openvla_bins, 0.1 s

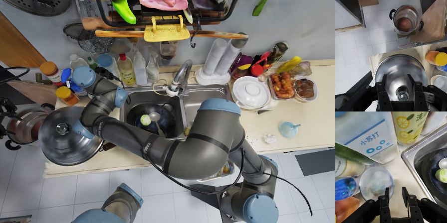R -344 -95 837, -15 8 99, 89 45 10, 32. L -544 51 543, -16 38 91, 6 -92 39, 48. Camera 863, 8 -39 -92

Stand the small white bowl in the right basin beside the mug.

127 128 136 128 128 129 92 128 128 128 128 128 128 255
